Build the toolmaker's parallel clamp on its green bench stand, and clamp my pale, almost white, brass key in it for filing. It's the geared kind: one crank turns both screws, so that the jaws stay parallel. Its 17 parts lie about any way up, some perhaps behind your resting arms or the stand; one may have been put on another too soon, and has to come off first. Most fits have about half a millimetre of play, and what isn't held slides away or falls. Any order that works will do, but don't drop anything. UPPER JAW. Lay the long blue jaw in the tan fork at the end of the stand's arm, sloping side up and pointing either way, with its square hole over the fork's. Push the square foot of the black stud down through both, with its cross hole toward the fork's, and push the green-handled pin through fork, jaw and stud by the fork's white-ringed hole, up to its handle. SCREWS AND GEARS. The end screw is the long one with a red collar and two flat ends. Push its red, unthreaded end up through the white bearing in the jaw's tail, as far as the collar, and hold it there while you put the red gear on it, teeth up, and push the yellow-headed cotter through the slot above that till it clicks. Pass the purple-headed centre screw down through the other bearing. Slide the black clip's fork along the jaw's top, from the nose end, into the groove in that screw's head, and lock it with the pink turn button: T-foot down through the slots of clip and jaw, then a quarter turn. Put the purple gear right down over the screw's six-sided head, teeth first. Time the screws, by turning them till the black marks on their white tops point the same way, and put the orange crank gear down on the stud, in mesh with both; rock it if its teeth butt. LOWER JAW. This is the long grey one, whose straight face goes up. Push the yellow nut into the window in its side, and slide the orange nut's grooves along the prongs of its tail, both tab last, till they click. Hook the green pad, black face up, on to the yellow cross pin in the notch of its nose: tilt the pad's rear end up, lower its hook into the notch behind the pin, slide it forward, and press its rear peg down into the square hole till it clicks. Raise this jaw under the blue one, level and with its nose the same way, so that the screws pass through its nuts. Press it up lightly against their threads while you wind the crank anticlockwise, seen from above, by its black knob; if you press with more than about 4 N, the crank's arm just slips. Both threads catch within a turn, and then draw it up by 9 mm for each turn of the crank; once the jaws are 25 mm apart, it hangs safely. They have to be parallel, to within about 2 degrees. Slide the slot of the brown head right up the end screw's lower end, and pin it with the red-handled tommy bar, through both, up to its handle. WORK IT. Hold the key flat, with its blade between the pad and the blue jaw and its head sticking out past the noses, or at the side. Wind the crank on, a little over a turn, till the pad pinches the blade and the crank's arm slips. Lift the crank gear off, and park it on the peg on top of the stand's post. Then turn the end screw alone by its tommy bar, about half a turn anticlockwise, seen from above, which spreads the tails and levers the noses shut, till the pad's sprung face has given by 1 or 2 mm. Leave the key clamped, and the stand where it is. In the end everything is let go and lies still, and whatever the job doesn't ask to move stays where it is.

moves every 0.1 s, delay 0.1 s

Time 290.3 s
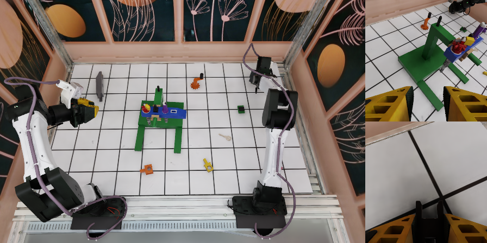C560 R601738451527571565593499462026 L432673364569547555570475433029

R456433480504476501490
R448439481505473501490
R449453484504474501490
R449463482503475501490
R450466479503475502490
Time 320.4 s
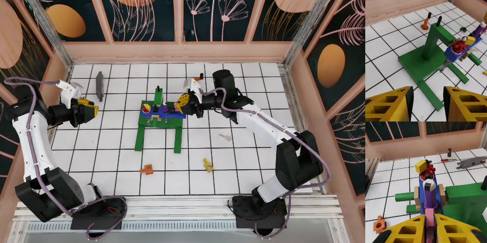C560 R499678368404528508510507599008 L432673364569547555570475433029

R491496503508495505493
R492495502508496505493
R493494501507496505493
R494493502507496505493
R495493502507496505493
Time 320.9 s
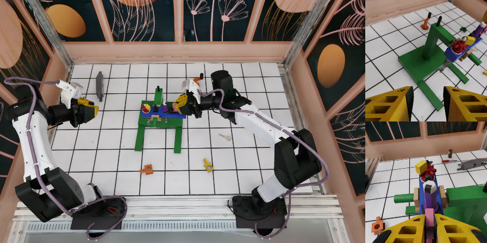C560 R498679368404527507509506599008 L432673364569547555570475433029

R495493502507496505493
R495493502507496505493
R496494502506496504493
R497494501505497503493
R498494500504498503493
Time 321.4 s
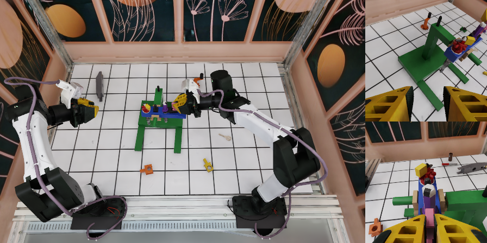C560 R497679368403525506507503600008 L432673364569547555570475433029

R499495501503499502493
R500497501
hold
hold
hold
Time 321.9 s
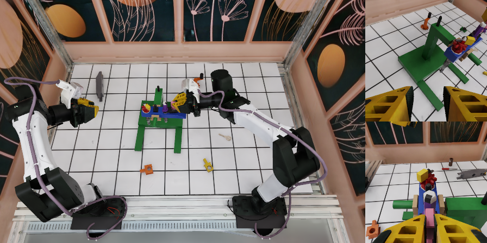C560 R496677368403522505505499600008 L432673364569547555570475433029

R502502502499498500493
R502504504499496500493
R502504505499494500493
R503501506499492500493
R503496506499492501493
R503498504498491500493
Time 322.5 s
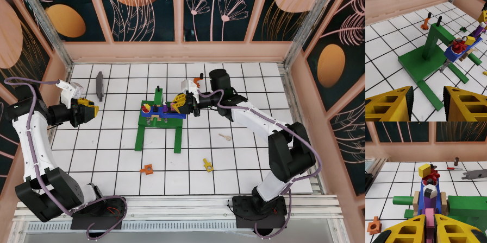C560 R496680369402522498498499600008 L432673364569547555570475433029

R503499501498493500493
R503498500497496499493
R504497499497498499493
R503496500497499499493
R503496501497500499493
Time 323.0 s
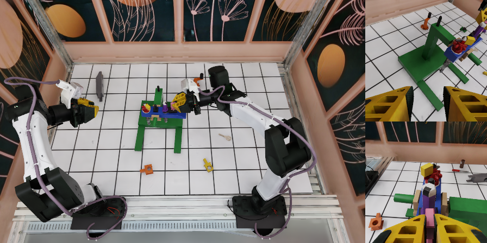C560 R496681369403521492491498600008 L432673364569547555570475433029

R503496502497500499493
R503497502
R502499501
hold
hold
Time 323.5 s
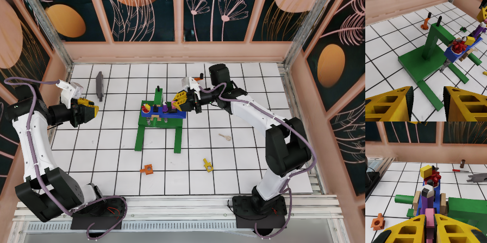C560 R497679370403521491491500600008 L432673364569547555570475433029

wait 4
R498499499
R496499498
R496499498
R497499500
R497499500
R497499500
R497499500
R497499500
R497499500
R497499500
R497499500
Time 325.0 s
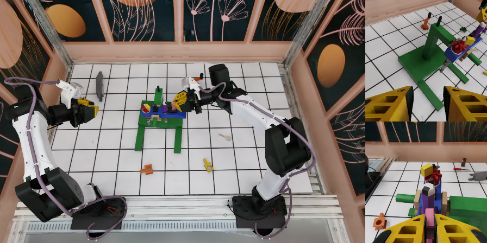C560 R497680370403522491491502600008 L432673364569547555570475433029

hold
hold
hold
R501502501
R501502501
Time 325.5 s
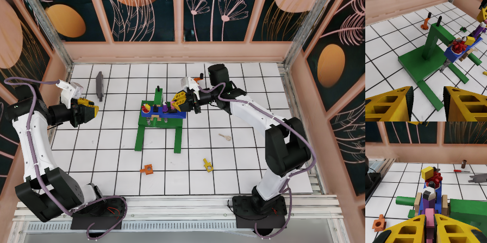C560 R496679370403521491491501600008 L432673364569547555570475433029

R501502500
hold
hold
hold
hold
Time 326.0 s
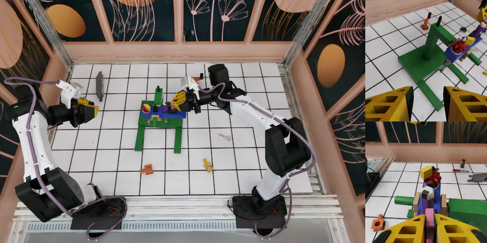C560 R496679370403521491491501600008 L432673364569547555570475433029

R502502501
R503502502
R503503502
R503504501498500499493
R503506501498499498493
R504507501498498497493
R504508502499498498493
R503506502
R501503500498500500493
R500503499497501500493
R501504500497501499493
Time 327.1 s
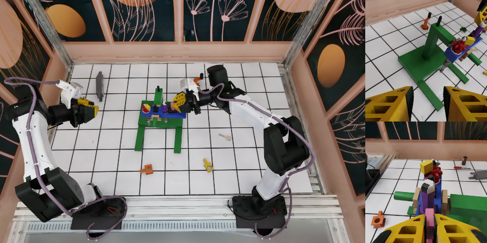C560 R496682370403523490490501600008 L432673364569547555570475433029

R502506500497501499493
R502505500
R502505499
R502505499
R502505499
R502505499
R502504499
R502503500
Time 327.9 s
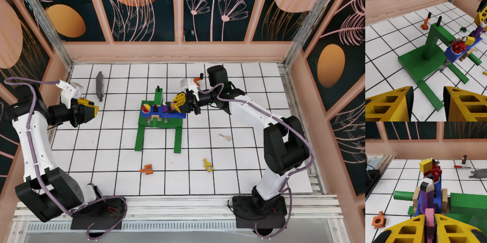C560 R496682370403523491491502600008 L432673364569547555570475433029

R502503500
R502503500
R502503500
R501503499
R501503499
R501503499
R501503499
R500503498
R500503498
R501503499
R501502499
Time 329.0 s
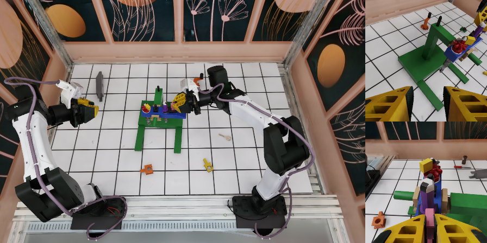C560 R496682370403523491491502600008 L432673364569547555570475433029

R501502499
R500502499
R501502499
R501502499
R500502499
hold
R500500500
R500498500
R500498499500503500493
R501498498501505501493
R501498498501507501493
R500497500502509501493
R500495501502510502493
